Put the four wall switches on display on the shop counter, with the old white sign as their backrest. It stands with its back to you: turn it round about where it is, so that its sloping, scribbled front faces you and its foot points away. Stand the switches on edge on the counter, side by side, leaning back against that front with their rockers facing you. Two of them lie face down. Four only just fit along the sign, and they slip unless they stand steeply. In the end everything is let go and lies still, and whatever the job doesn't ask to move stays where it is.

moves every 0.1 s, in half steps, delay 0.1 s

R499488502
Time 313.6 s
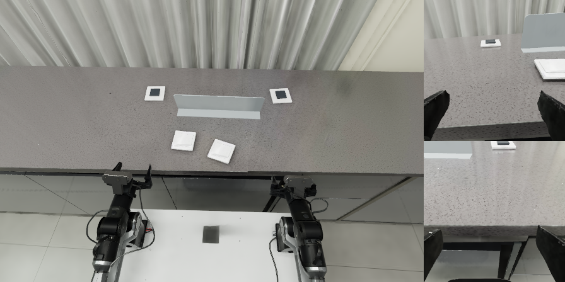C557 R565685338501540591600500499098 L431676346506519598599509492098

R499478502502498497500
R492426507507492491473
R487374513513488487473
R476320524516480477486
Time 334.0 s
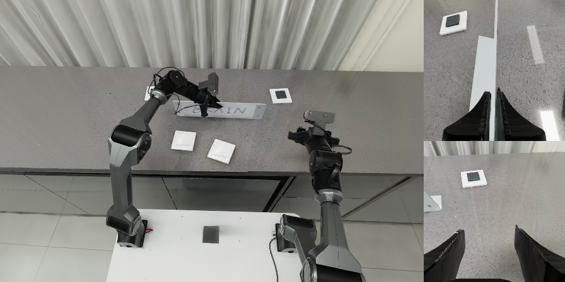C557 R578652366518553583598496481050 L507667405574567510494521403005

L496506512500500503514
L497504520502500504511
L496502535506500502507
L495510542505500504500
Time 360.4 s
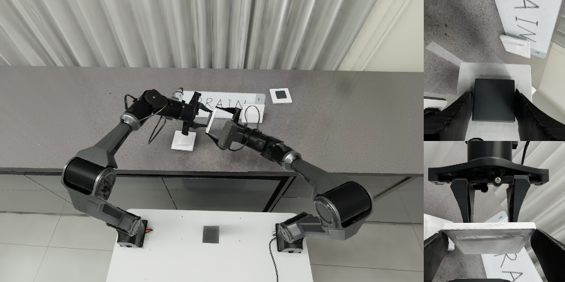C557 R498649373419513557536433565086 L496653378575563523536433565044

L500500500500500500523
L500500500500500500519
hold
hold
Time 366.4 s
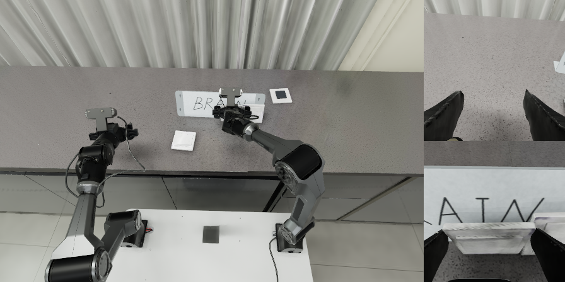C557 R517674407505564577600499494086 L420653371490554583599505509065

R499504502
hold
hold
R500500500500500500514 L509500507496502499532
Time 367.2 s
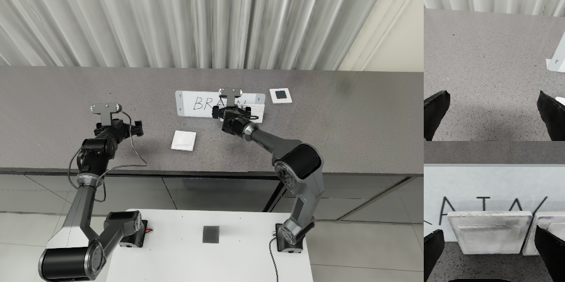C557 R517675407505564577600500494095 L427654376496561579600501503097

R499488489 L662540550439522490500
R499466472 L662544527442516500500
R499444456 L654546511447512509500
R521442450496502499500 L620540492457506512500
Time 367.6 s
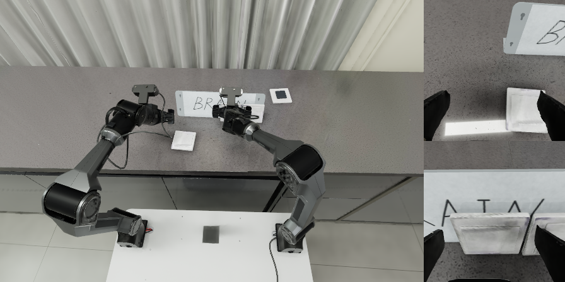C557 R517672406504563578600501494095 L455660385510583555599495489097

R545450452492504497500 L590532482468502515500
R594464454490504497500 L546534480475500513500
R638476453487506497500 L516540482476498512500
R664480443488506499500 L495548486476498512500
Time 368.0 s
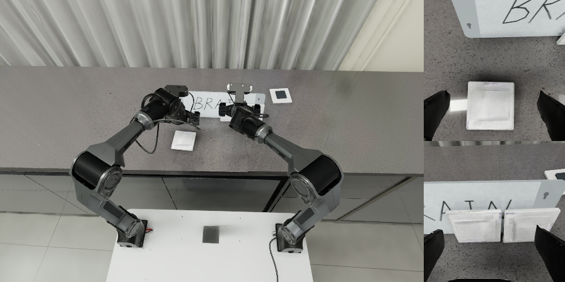C557 R527662399507565576600500491095 L472669386507592538599498486097

R661480433493502499500 L489552484475498509500
R648478418502500501500 L485544483477498507500
R638476407507498501500 L482532484479498507500
R619478403517500498500 L482512481487498507500
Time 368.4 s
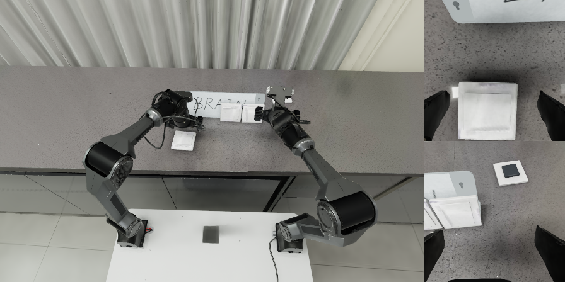C557 R557657386512567573599499485095 L473679387504596527599499487097

R602478405522500494500 L482498478491500505500
R569482427525502494500 L483486476494500505500
R546484447523500493500 L483484476496500505500
R522490479520500498500 L480484477496498505500
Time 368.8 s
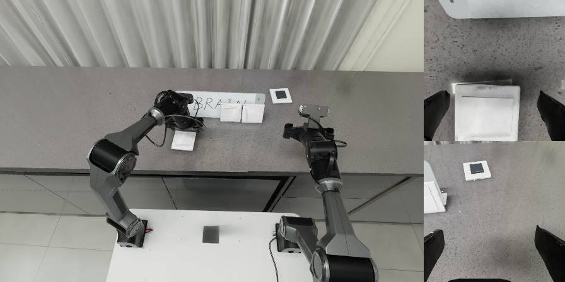C557 R576653367518560578598496481095 L473682387504597524599499487097

R509492502514498498500 L481484475496498505500
R499494517510498503500 L484486478496498505500
R494496524508498506500 L487490485
R493498525508498506500 L492496491
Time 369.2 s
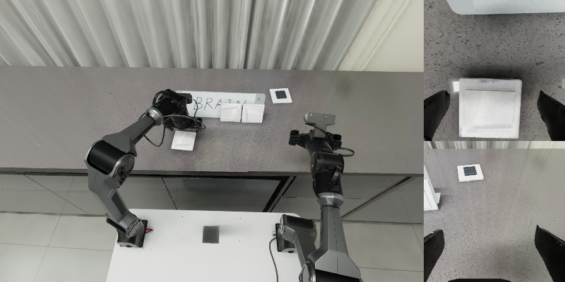C557 R579652363520556580598493481095 L472680385503597523599500487097

R493498525508498506500 L495500496
R493498525508498506500
R494498524505498506500
R495502516504498505500
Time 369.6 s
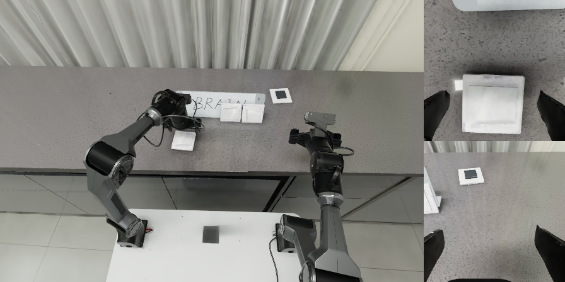C557 R579652364519554582598494481095 L471680385502597522599501487097

R497500510
R499498504
hold
hold
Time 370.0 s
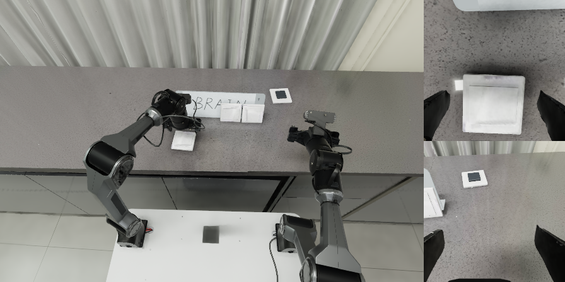C557 R578652366517553583598496482095 L471680385502597522599501487097

hold
L500506500
L500512500
L500530503
L503544510
L505550514
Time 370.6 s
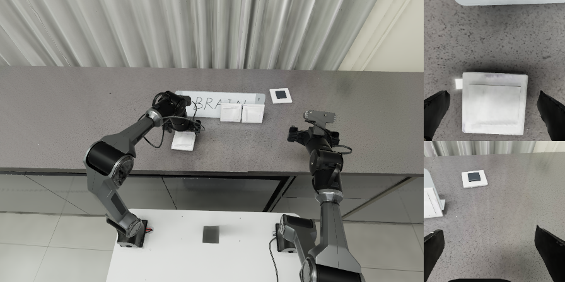C557 R578652366517553583598496482095 L470682384501598522599501487097

L503552515
L502538514
L500526513
L500514510
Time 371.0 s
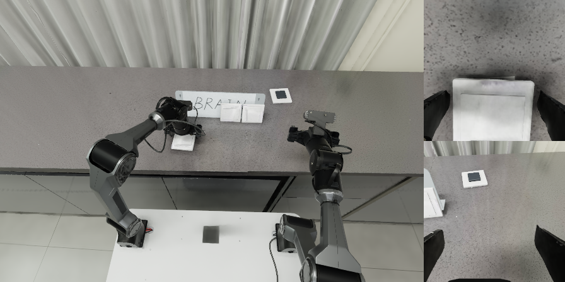C557 R578652366517553583598496482095 L471689385502598522599501487097

L498508509
L498506509
L498506509
L498506509
L499506507
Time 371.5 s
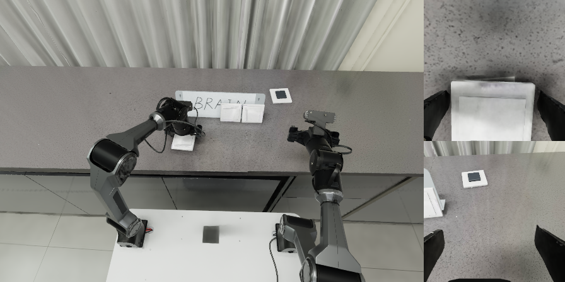C557 R578652366517553583598496482095 L471690385502598522599501487097

L498504506501500498460
L499502504501500498460
L499502502500500500460
L500502500500500500460
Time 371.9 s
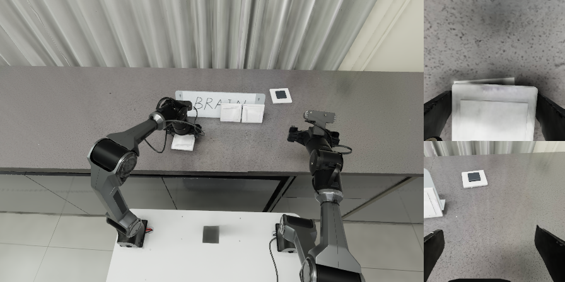C557 R578652366517553583598496482095 L471690386502597523599501487086

L500502500500500500460
L501492498
L500482497
L501454493
L502426491501502498490
L522398494517508485490
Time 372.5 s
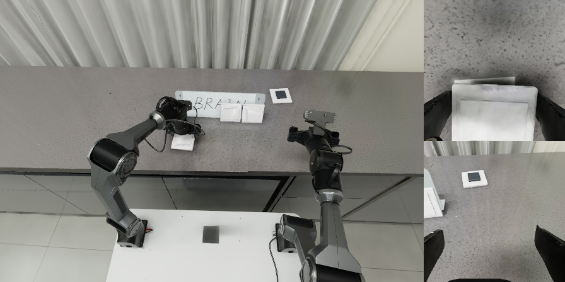C557 R578652366517553583598496482095 L470688386501598522599501488086

L542384498529516472490
L579376506551528454490
L610372515567536440490
L620384528578534436490
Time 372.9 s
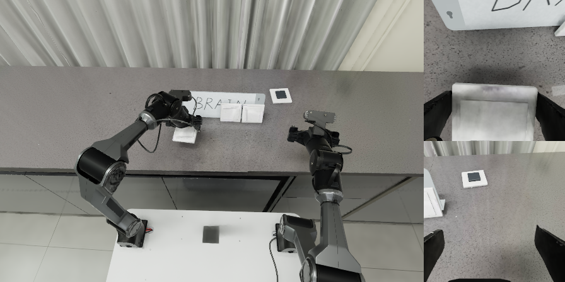C557 R578652366517553583598496482095 L477673386518591537597489479086

L619392537579528437490
L589412549580512446490
L563426556578498452490
L526440558574484464490
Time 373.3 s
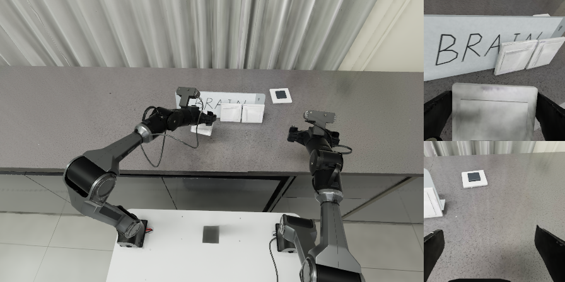C557 R578652366517553583598496482095 L493664391548563562587474459086

L504446546557482476490
L478458551555470485490
L441470550559454495490
L410476547566442503490
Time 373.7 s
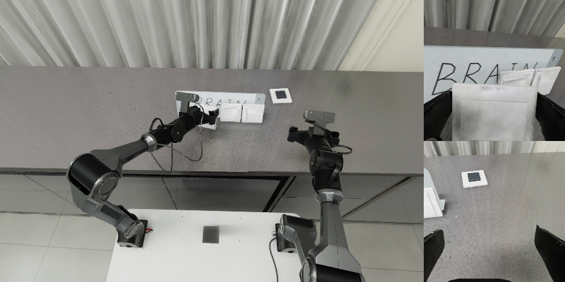C557 R578652366517553583598496482095 L493663398547538580588477459086

L390472531563440514490
L384462516556440519490
L409460510546454516490
L434464510537466514490
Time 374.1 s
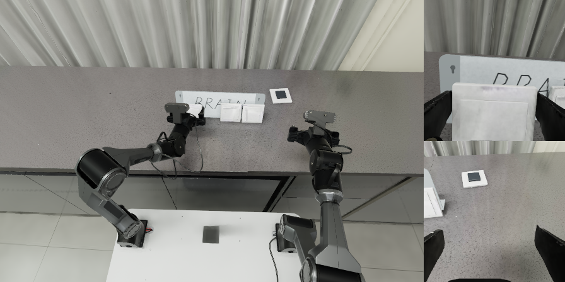C557 R578652366517553583598496482095 L477666402518518597598493483086

L467482520527482508490
L487496530522490504490
L496500535519496502490
L502496537518498499490
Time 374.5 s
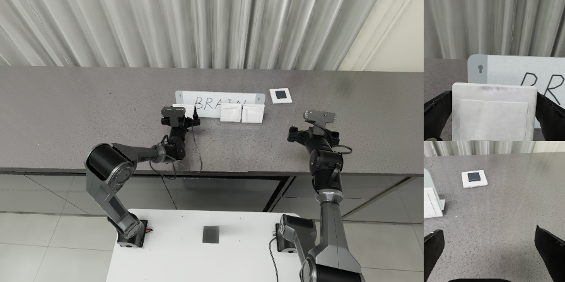C557 R578652366517553583598496482095 L470670405507513599600501493086

L505478529520500498490
L506464522521500496490
L506452515521498496490
L504448511521498496490
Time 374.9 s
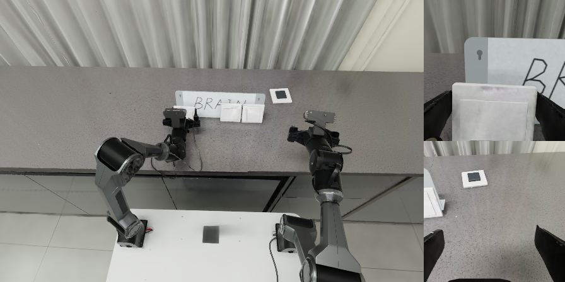C557 R578652366517553583598496482095 L470676408507514599600502493086

L503448510521498496490
L502448507521498496490
L502448507521498496490
L502456507518498496490
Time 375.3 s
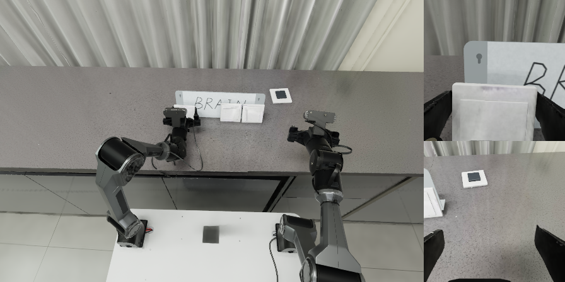C557 R578652366517553583598496482095 L470674409506512599600501493086

L503470502512500497490
L503484500506500499490
L503494500
L503496500
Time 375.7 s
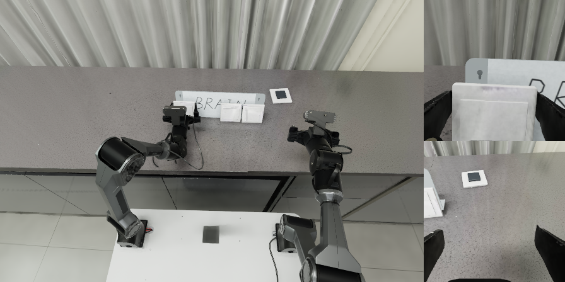C557 R578652366517553583598496482095 L470670410506505600600501494086

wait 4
L499502502
L498504503501500498490
L498510509504500498490
L499514514507500498490
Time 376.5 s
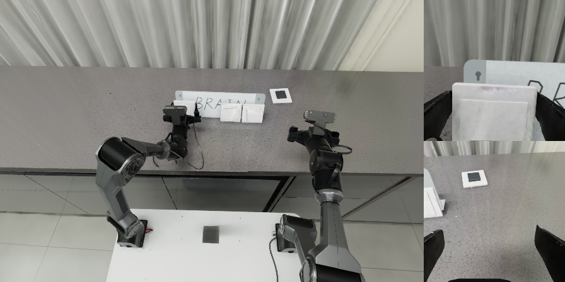C557 R578652366517553583598496482095 L471669410506505600600500494086

L499520517508500499490
L498522519508498499490
L497522513
L495520509
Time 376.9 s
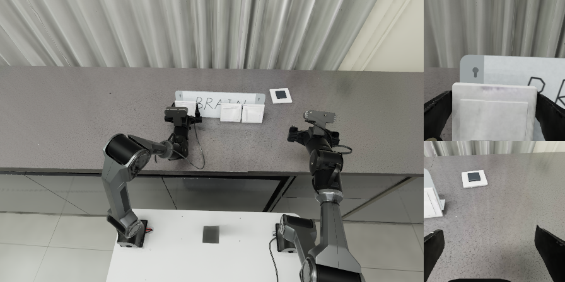C557 R578652366517553583598496482095 L472673412507502600600500493086

L492512507
L491502505507498498490
L490498503506498499490
L489498501506496499490
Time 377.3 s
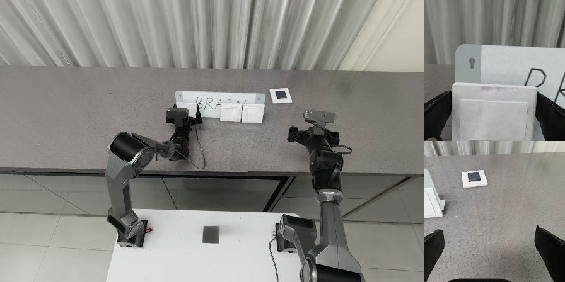C557 R578652366517553583598496482095 L472675413507502600600500493086

L489498501506496499490
L489498501506496499490
L489498501506496499490
L489498501506496499490
L490496500
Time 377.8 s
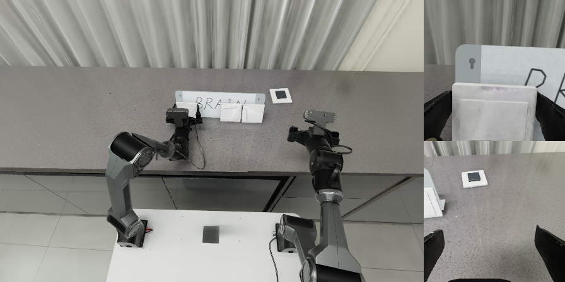C557 R578652366517553583598496482095 L472675413507502600600500493086

L492496501
L493496499
L493496499
L493494499
